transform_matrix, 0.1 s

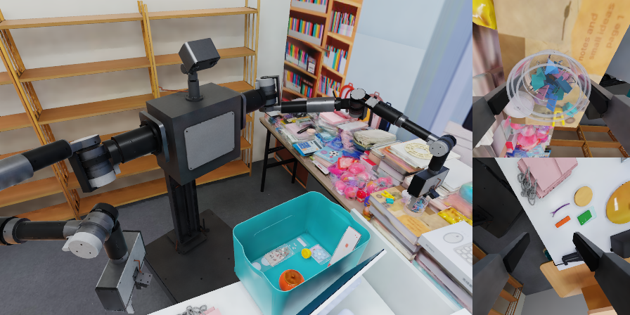R 436 -469 301, 0 0 -100, 72 -69 0, 54. L 754 576 189, 0 0 -100, -22 -97 0, 70. Base. Camera 901 -538 997, -62 55 -56, 66 75 0
right matrix: 0.693 0.721 -0.003 0.436 0.721 -0.693 0.002 -0.469 -0.001 -0.004 -1.000 0.301; gripper: 0.054
left matrix: 0.975 -0.223 -0.004 0.754 -0.223 -0.975 -0.002 0.576 -0.004 0.003 -1.000 0.189; gripper: 0.070
base: 0.000 0.000 0.000

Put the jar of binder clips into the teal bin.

right matrix: 0.695 0.719 -0.003 0.436 0.719 -0.695 0.002 -0.469 -0.001 -0.004 -1.000 0.301
left matrix: 0.974 -0.225 -0.009 0.752 -0.225 -0.974 0.000 0.576 -0.009 0.002 -1.000 0.191; gripper: 0.029
